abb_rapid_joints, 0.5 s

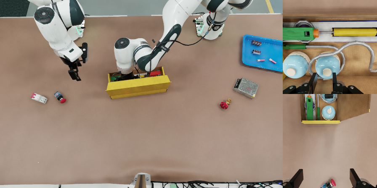R joints -9 -13 33 -136 6 133 -77, 459 -315 251, 14 3 -99, 98 14 14, 90. L joints -50 46 -8 -82 22 132 104, 461 -68 71, 19 2 -98, -14 99 -1, 34. Camera 875 20 1044, -35 -1 -94, 0 100 -1
T_ROB_R: MoveAbsJ [-8.6,-13.4,32.7,-136.3,6.1,132.8,-77.1], vmax, fine, tool0;
T_ROB_R: g_MoveTo 89.8;
T_ROB_L: MoveAbsJ [-49.6,45.7,-8.1,-82.3,21.6,132.5,103.6], vmax, fine, tool0;
T_ROB_L: g_MoveTo 34.1;

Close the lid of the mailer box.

T_ROB_R: MoveAbsJ [-8.7,-12.1,33.5,-134.6,5.0,131.5,-75.7], vmax, fine, tool0;
T_ROB_L: MoveAbsJ [-47.3,19.7,-9.8,-112.8,13.7,139.9,86.9], vmax, fine, tool0;
T_ROB_L: g_MoveTo 34.0;
